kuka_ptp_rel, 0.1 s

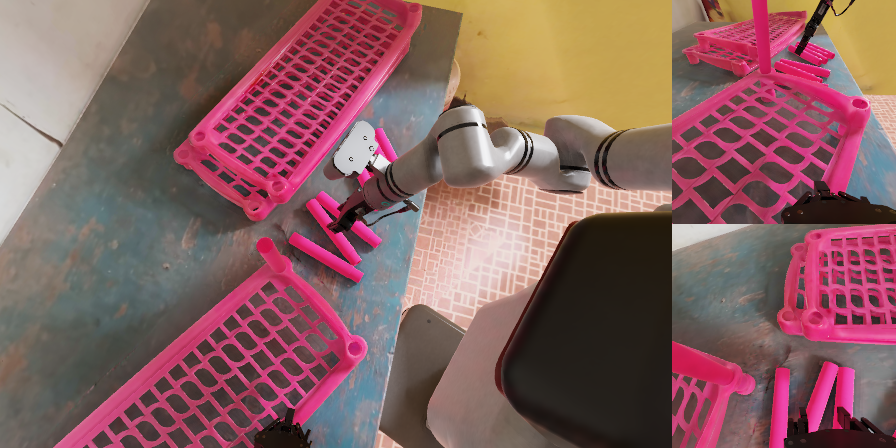R joints 21 114 -108 -113 -156 -92 215, 345 -112 85, 39 22 -89, 14 -97 -18, 41. L joints 15 -109 70 92 106 93 -88, 214 221 54, 29 -66 -70, -92 -40 0, 0. Camera 207 91 743, 19 -27 -94, -82 -57 0

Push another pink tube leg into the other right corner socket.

R: PTP_REL {A1 3.97, A2 0.26, A3 1.99, A4 4.52, A5 1.10, A6 -2.89, A7 1.23}
R: GRIP(41.7)
